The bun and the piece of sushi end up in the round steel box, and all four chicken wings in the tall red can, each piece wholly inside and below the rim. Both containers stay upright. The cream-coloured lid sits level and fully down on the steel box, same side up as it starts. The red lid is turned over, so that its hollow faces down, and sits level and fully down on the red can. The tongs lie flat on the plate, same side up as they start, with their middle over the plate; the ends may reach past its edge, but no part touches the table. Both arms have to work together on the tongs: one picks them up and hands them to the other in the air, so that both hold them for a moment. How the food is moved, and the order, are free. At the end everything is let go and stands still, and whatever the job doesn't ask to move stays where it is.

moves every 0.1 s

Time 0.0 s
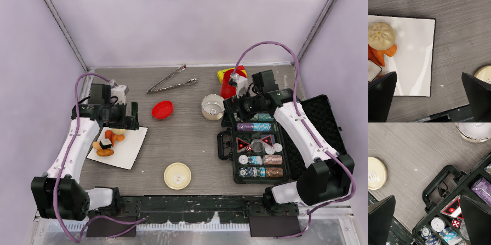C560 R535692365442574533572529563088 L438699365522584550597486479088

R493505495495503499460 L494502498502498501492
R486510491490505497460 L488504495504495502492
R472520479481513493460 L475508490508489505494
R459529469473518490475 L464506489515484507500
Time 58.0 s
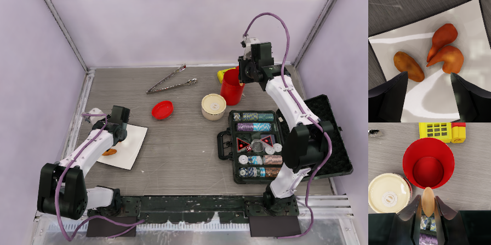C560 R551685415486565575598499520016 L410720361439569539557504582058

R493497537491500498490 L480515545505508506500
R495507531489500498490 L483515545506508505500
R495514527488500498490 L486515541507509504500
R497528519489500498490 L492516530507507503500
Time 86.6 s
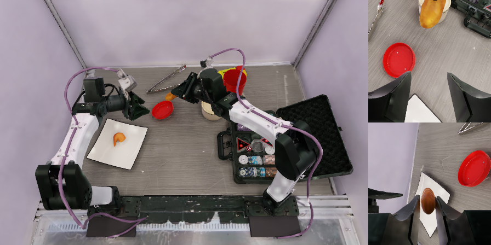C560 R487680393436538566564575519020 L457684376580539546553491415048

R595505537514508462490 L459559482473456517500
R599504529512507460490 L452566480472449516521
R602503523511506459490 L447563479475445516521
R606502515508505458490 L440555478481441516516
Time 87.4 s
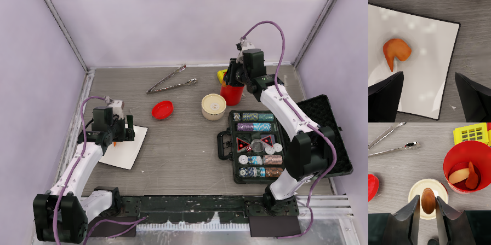C560 R539682409474555579596519519020 L430715363505576565600495498069

R559499487498500475490 L458516486502464510500
R543499486498500481490 L470508492504474508500
R533497487498500485490 L477506494504481506500
R525496488499500489490 L485504496504488504500
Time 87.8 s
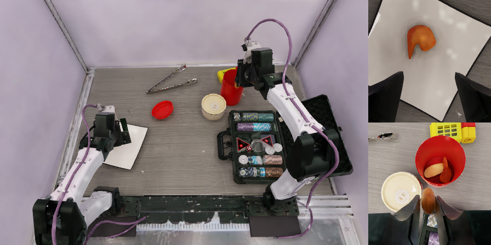C560 R548684408481560578598505520020 L422717360485576564598501521069

R520494489499501492490 L489502498504492503500
R517494490500502494490 L493501500504495502500
R516493490500502495490 L494502500503496502500
R516493491500502495490 L495502500503497502500
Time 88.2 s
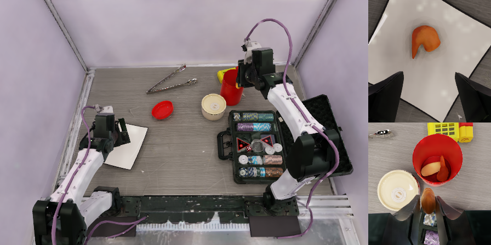C560 R549684408482561577598503521020 L421717360482575564597502525069

R515493491500502495490 L495503499502497502500
R514494492500502496490 L496502499502498501500
R509497495500502497490 L498500501
R504501497 L499499501
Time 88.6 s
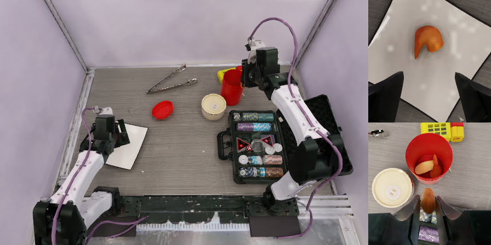C560 R553681406485560579598499519020 L420718359480573565596503527069

R501505499
R499506500
R498505500
R498505501
R498504501
R498504501
R498504501
R498504501
R499504500
R498505506497499500490 L499504503
R496506513496499500490 L498507506500501500500
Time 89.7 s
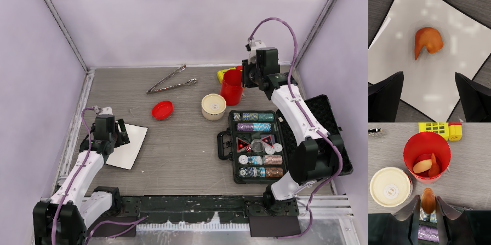C560 R553681406486561578598499519020 L420718360480573565596502527069

R494507525494499500490 L497513512501501501500
R493505535492500499490 L495517518502501501500
R492503539492500499490 L493521524503501501500
R493505538491500499490 L492521529505501501500
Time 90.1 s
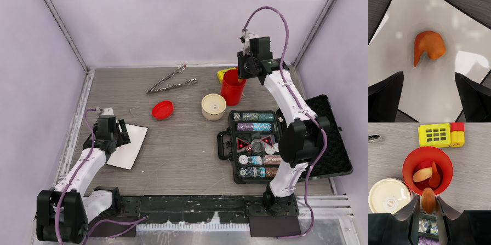C560 R551683419487566574598499519020 L419724363479573565596503528069

R494514533489500499490 L493521527506502501500
R494520530488500499490 L495521524506503501500
R496532523489500499490 L497519518506503501500
R497541517490500499490 L499518515505503500500
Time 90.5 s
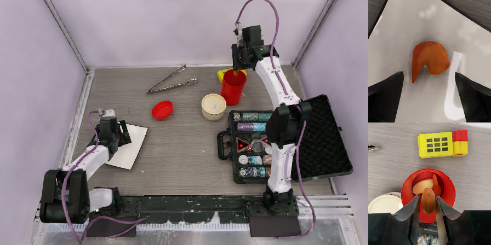C560 R549690430488572568598499519020 L417733367478572566596503529069

R499548510492500499490 L500514512505502500500
R499545512495500500490 L500511510504502500500
R499543513 L499508509504502501500
R498546515 L499507508503502501500
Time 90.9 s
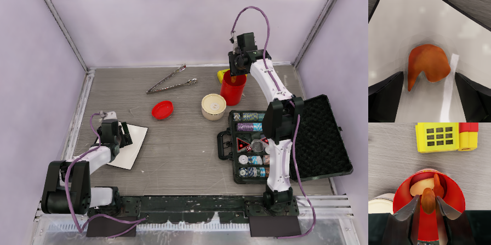C560 R548703432489576563598499519020 L417737368479571568596502528069

R499542512 L499506506
R500535511 L499505505
R500524509 L499505503
R500516508 L499505501
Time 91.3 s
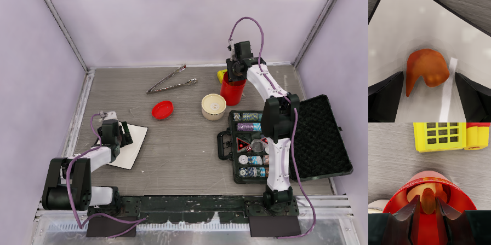C560 R548714434489577563598499519020 L418737369479569570596501528069

R501510506 L499505500
R501509504 L499505499498502501500
R502507502 L499505499498502501500
R502507502 L499505499498502501500
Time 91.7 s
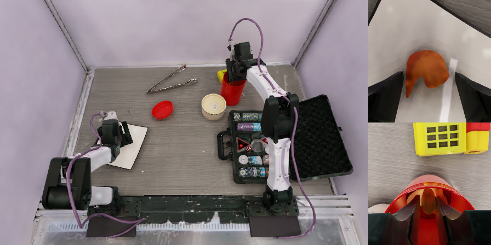C560 R548714435489576564598499519020 L417737370479568570596501528069

R502507501 L499505498498502501500
R502508500 L499505497497501500500
R502508500 L500505496497501500500
R502507499 L500505496497501500500
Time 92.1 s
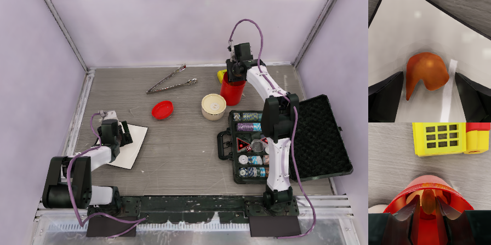C560 R548715435489576564598499519020 L417737370480568571596501527069

R501504500 L500505495497500500500
L500505495497500500500
R498499500 L500505495497500500500
R498499500 L500505495497500500500
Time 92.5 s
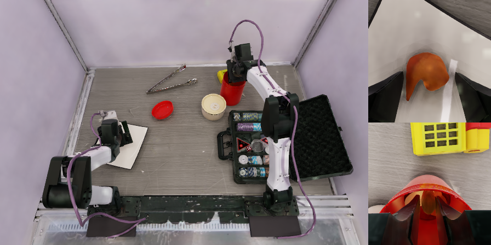C560 R549716435489576564598499519020 L417737371480568571596501527069

R498499500 L500505495497500500500
L500504495497500500500
L500505495497500500500
R499499500499500500514 L500505495497500500460
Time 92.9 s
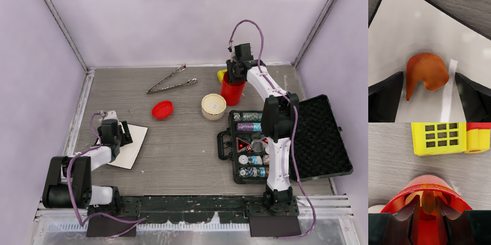C560 R548716435488576564598499519020 L417737371480568571596501526065

R499499500499500500512 L500505495497500500460
R499488500499500500511 L499500495497500501460
R499476500 L499495496497499501460
R501455495 L500484496497500501460
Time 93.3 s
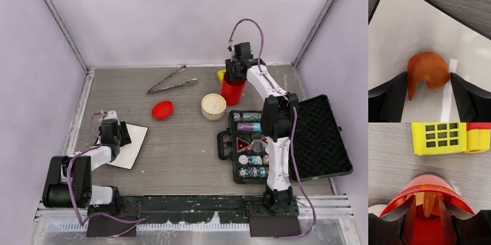C560 R548714436488576563598499519031 L418737370480569570597501526057

R502440489501500500500 L501472498498500500460
R504429473501500500500 L507455504502504499490
R506419459501500500500 L514438516509508498490
R494419454503498504500 L527427531517515496490
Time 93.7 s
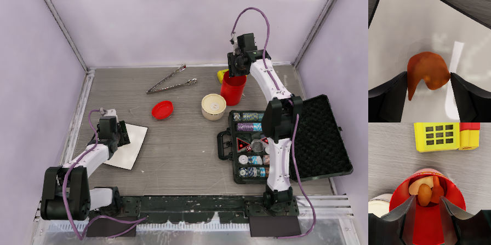C560 R549702431488578562598499519031 L418731368482573566597503523057

R480416457506496509500 L539425537522521495490
R450435465507492518500 L551432538525528494490
R423459470504487525500 L559435538527533493490
R402478467500483530500 L563431537531535493490
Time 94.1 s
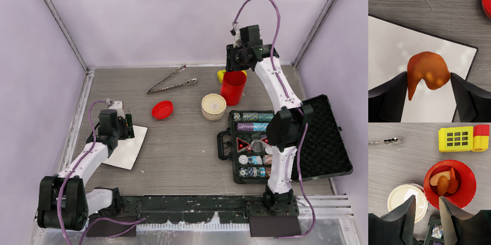C560 R537685423474571565596512526031 L430721373503567575600497499057

R394488465497480533500 L566422538537537493490
R397484459496480535517 L568412535541537493490
R402472455497480537517 L569406530543538492490
R407462446497478537513 L565405522543536493490
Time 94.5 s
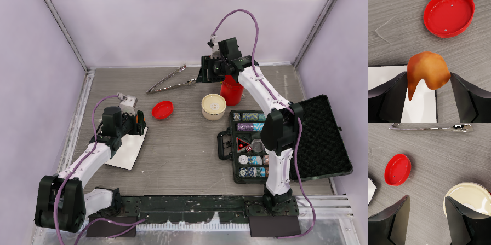C560 R508690411443565550582541540047 L447711378532551580594494466057

R410455439496477537500 L561406516543534493490
R419454434495476534500 L552411510540529493490
R428456431493476531500 L544416507537525493490
R447460440494479525500 L535424504532519494490
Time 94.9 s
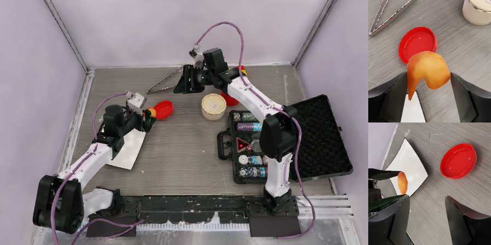C560 R484685394419549531558565549048 L460701379554533577582501442057

R462463450495483520500 L528431503529516494490
R477467464498488515500 L523437502525512495490
R486470472500491512500 L519440502523510494490
R492473479501494509500 L515444503521507495490
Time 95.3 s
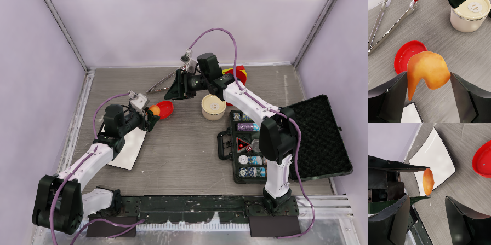C560 R477682386411541519545574550048 L464697378562527574576505435057

R495475484502496507500 L513446504519505494490
R496477486502497505500 L511448504518504494490
R497478487503497504500 L510449504518504494490
R498479487503497504500 L509449504518503494490
